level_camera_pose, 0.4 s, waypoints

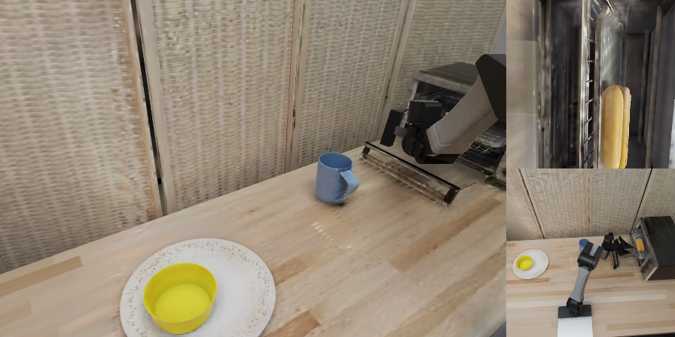R 520 380 784, 66 20 72, 15 -98 13, 56. Camera 497, 1 52 86, 100 -2 0
R630595446566520572515402513056

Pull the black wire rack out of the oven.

R631598449566523571514403518056
